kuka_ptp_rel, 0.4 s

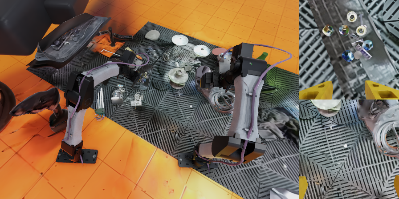R joints -12 77 98 -85 -7 -12, 271 -345 298, 45 3 -89, 3 -100 -2, 94. L joints -28 126 103 -35 2 4, 484 49 80, 45 -28 -85, -53 -85 -1, 35. Camera -173 -49 848, 54 0 -84, 3 -100 2

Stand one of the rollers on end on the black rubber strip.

L: PTP_REL {A1 0.00, A2 0.04, A3 0.11, A4 -0.19, A5 -0.02, A6 0.11}
L: GRIP(33.9)
